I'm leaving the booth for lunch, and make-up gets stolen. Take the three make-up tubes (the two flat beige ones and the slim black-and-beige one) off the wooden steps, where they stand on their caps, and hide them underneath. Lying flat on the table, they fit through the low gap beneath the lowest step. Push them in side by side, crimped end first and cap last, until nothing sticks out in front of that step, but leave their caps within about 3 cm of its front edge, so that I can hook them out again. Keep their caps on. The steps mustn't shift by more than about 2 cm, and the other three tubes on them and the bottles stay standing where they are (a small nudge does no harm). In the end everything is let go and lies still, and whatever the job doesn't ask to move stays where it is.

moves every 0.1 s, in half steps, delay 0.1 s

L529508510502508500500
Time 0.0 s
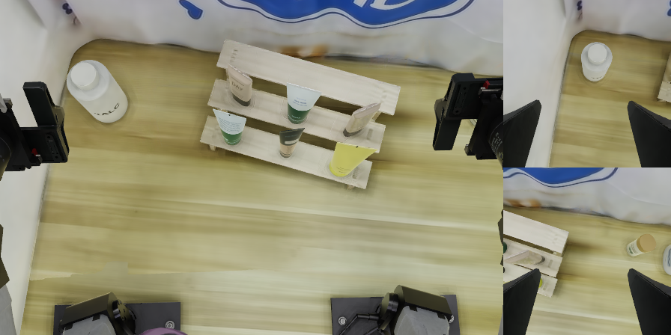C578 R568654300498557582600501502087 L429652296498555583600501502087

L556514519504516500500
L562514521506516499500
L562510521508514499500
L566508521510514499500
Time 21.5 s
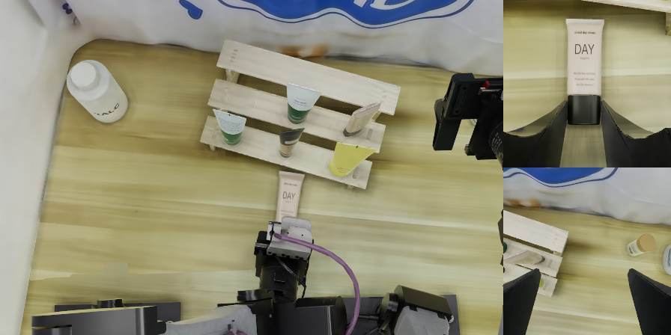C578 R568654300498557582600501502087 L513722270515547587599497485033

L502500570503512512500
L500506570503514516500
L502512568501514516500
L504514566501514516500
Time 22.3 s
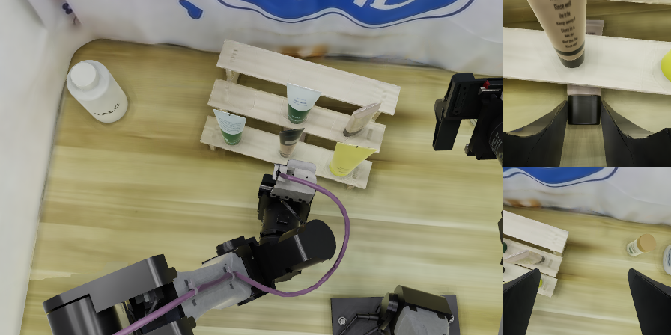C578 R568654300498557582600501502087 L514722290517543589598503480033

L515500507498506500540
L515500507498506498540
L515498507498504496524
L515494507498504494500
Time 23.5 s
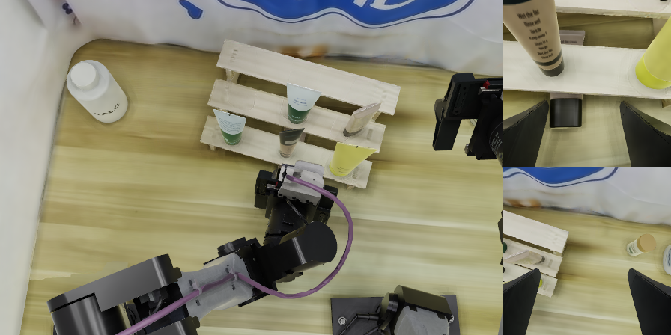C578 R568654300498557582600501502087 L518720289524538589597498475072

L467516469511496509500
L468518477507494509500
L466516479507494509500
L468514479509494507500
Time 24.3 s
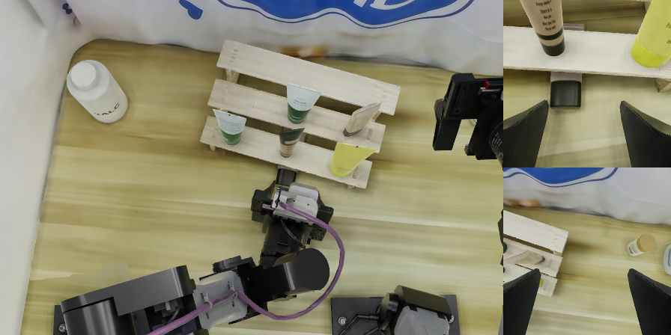C578 R568654300498557582600501502087 L517721284524530592597498475072

L469514491503496510500
L471514492501496510500
L473514490501496510500
L473514490501496508500
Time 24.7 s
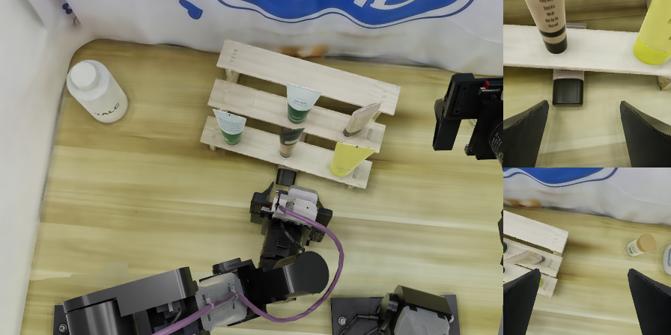C578 R568654300498557582600501502087 L516721284523530593597500476072

L479510492501498506500
L488506497
L496500498
hold
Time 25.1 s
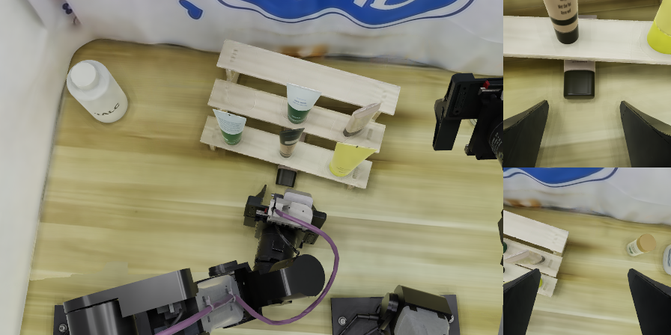C578 R568654300498557582600501502087 L513722283521531593597503477072

hold
hold
hold
L496498502500500500460
L490498503500500498460
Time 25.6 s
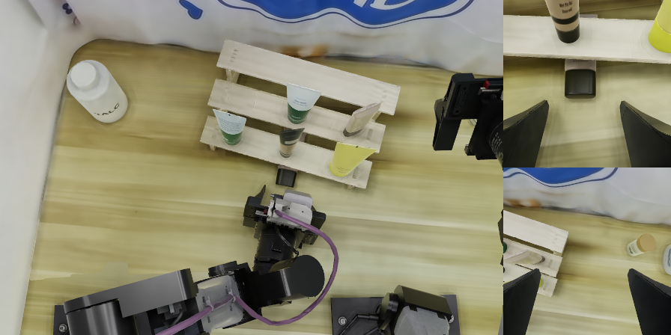C578 R568654300498557582600501502087 L513722283521531593597503477054

L490498503500500498460
L498494502500500498480
L504488504502500496489
L506488503
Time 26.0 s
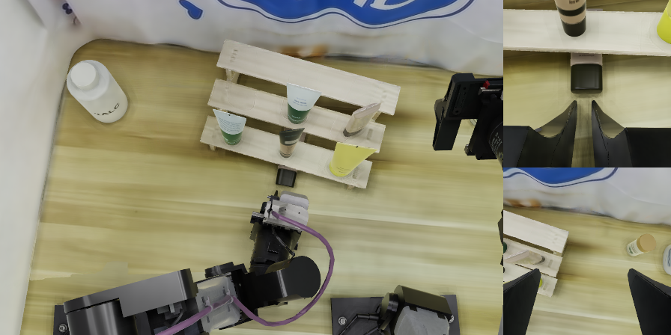C578 R568654300498557582600501502087 L511724282520531593597504477013

L506488503
L504488506
L507488509
L507492513
L505496516
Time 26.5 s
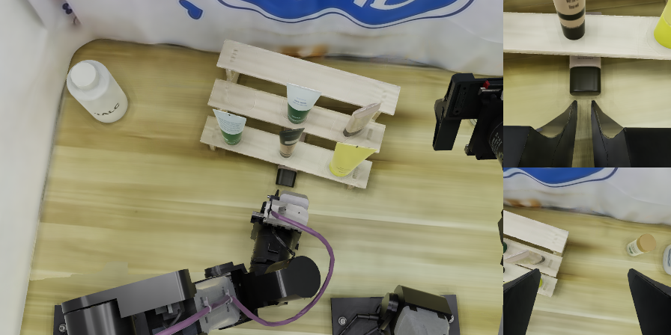C578 R568654300498557582600501502087 L512722283521530593597503477013

L507498515502502498500
L512500521
L510508523
L508516527501504506500
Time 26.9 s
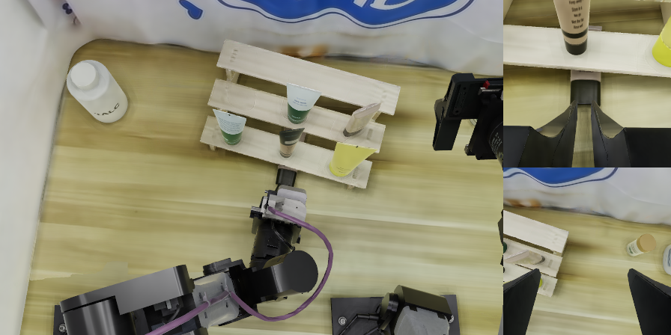C578 R568654300498557582600501502087 L512720286520528594598500479013

L514514529500504504500
L516514527501504506500
L520510526500506504500
L522506524502506502500
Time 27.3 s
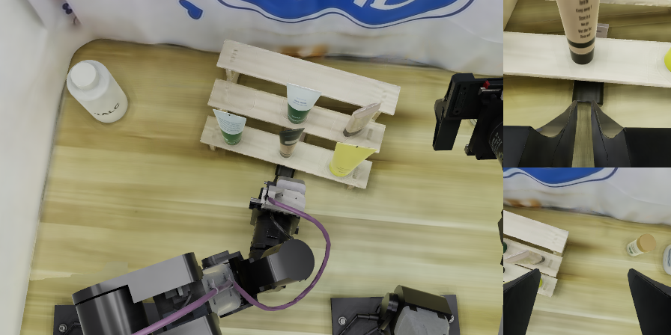C578 R568654300498557582600501502087 L512721290520526594598501479013

L520508522500506502500
L520508522
L522506522500504502500
L522506518
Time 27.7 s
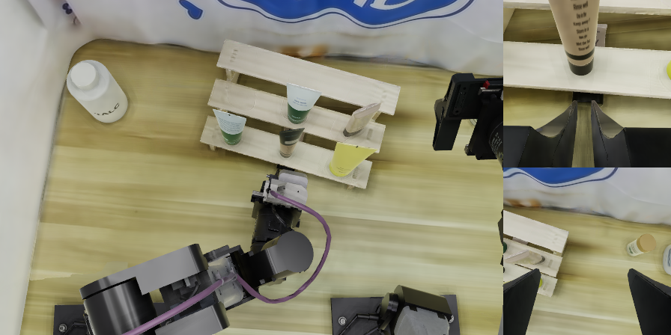C578 R568654300498557582600501502087 L512721292520526595598502479013

L519508512
L515508511
L517506509
L517506509
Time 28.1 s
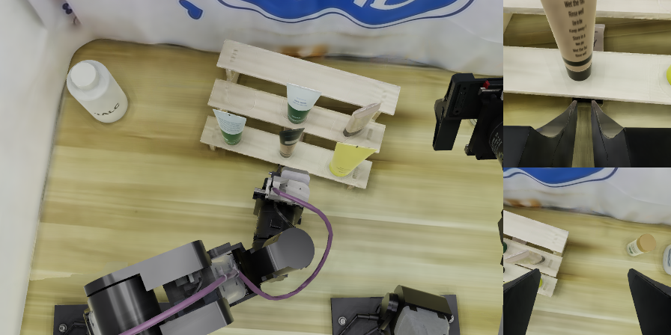C578 R568654300498557582600501502087 L513722293520525595598503479013

L517506509
L517506509
L512506505
L508504501
